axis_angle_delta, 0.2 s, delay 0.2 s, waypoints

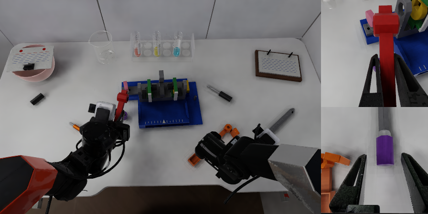R 260 -258 46, 47 -58 -66, -78 -62 -2, 41. L 353 135 103, 91 -23 -36, -24 -97 0, 16. Camera 68 17 696, 46 -1 -89, -1 -100 0

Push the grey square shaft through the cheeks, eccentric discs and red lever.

right position: 0.5 -1.1 -1.8; rotation: -0.55 0.29 0.79 1.0
left position: 0.0 -0.1 0.1; rotation: -0.42 -0.82 0.39 0.3; gripper: 0.0
